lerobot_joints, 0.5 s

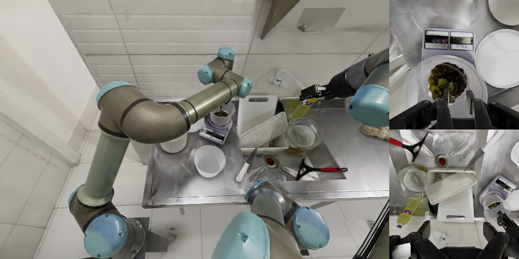R joints 44 -127 110 -96 -70 -42, 378 -392 428, 50 -1 -86, -1 100 -2, 88. L joints 45 -50 60 -101 -91 -18, 630 -115 154, -1 0 -100, 45 89 -1, 33. Camera -50 52 828, 60 -2 -80, -3 -100 0
{"right_j1.pos": 44.2, "right_j2.pos": -127.5, "right_j3.pos": 110.5, "right_j4.pos": -96.5, "right_j5.pos": -69.5, "right_j6.pos": -41.7, "right_grip.pos": 100, "left_j1.pos": 45.0, "left_j2.pos": -49.7, "left_j3.pos": 59.8, "left_j4.pos": -100.6, "left_j5.pos": -90.7, "left_j6.pos": -17.7, "left_grip.pos": 37}

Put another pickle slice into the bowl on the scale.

{"right_j1.pos": 44.2, "right_j2.pos": -127.5, "right_j3.pos": 110.5, "right_j4.pos": -96.5, "right_j5.pos": -69.5, "right_j6.pos": -41.7, "right_grip.pos": 100, "left_j1.pos": 46.9, "left_j2.pos": -59.1, "left_j3.pos": 71.9, "left_j4.pos": -103.5, "left_j5.pos": -90.6, "left_j6.pos": -14.1, "left_grip.pos": 36}
